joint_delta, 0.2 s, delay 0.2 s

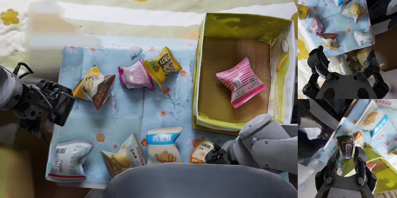R joints 28 -42 -50 -133 -43 -38 34, 190 -146 158, -20 19 -96, 76 65 -3, 46. L joints -42 -22 65 -110 65 -49 11, 281 265 193, -15 -48 -87, -95 31 0, 120. Camera 198 33 1054, 16 1 -99, 7 -100 0

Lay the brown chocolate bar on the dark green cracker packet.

R593580507495530388461501 L500500500500500500500501
